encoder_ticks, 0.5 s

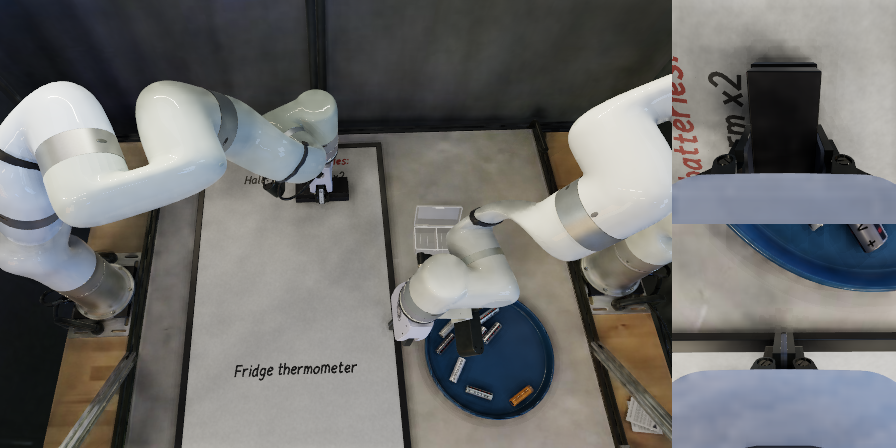R joints 25 18 -12 46 0 20 195, -105 -68 26, 0 15 -99, -100 1 1, 0. L joints -2 27 27 62 -21 37 -138, 217 75 32, 0 0 -100, -100 1 0, 44. Camera -329 55 979, 43 -1 -90, -4 -100 -1
2335,2253,1915,2576,2051,2273,4269,0,2025,2357,2358,2755,1807,2473,473,44

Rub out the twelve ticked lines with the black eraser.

2335,2253,1915,2576,2051,2273,4269,0,2025,2362,2356,2761,1804,2472,468,66
